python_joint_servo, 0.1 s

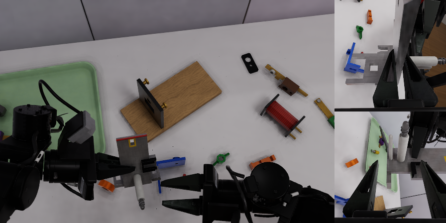R joints 53 93 -37 -46 24 -68, 190 27 202, 18 98 -7, 49 -3 87, 51. L joints -16 94 -68 26 -68 20, 239 97 209, -7 -96 -28, -87 -8 49, 8. Camera 71 47 912, 36 -5 -93, -14 -99 0
right.servo_j([0.932, 1.616, -0.645, -0.808, 0.414, -1.185])
right.gripper.move(0.051)
left.servo_j([-0.288, 1.640, -1.190, 0.450, -1.191, 0.349])
left.gripper.move(0.008)

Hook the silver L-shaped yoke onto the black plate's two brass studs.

right.servo_j([0.933, 1.618, -0.646, -0.810, 0.414, -1.185])
right.gripper.move(0.049)
left.gripper.move(0.000)
